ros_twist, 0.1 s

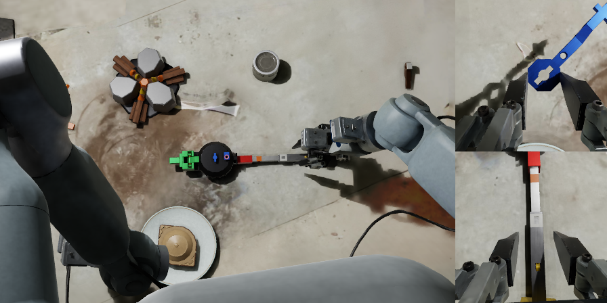R 325 -166 50, 5 53 -85, 99 -10 0, 36. L 209 296 104, 24 42 -87, 96 -24 15, 31. Camera 117 19 1204, 20 -3 -98, -14 -99 0

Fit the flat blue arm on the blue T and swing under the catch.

right_twist: {linear: {x: 0.000, y: 0.000, z: 0.000}, angular: {x: 0.00, y: 0.00, z: 0.00}}
right_gripper: {position: 0.034}
left_twist: {linear: {x: 0.036, y: -0.075, z: 0.080}, angular: {x: -0.08, y: 0.01, z: 0.66}}
left_gripper: {position: 0.000}
